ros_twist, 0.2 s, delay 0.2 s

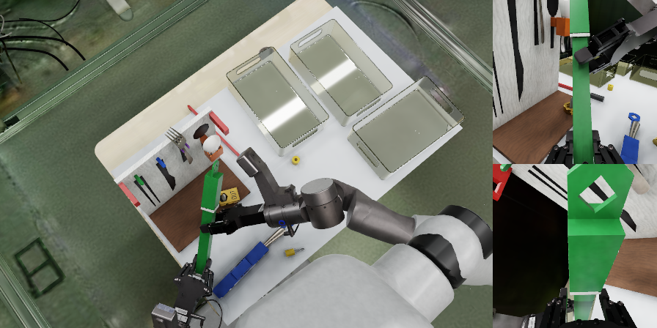R 308 -32 177, 51 72 -47, 26 -65 -71, 41. L 264 34 103, 50 -86 -8, -85 -51 13, 23. Camera 109 34 1206, 23 -20 -95, -64 -77 0

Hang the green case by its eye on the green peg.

right_twist: {linear: {x: -0.001, y: -0.001, z: -0.004}, angular: {x: 0.00, y: 0.00, z: 0.00}}
right_gripper: {position: 0.037}
left_twist: {linear: {x: 0.000, y: 0.000, z: 0.000}, angular: {x: 0.00, y: 0.00, z: 0.00}}
left_gripper: {position: 0.000}
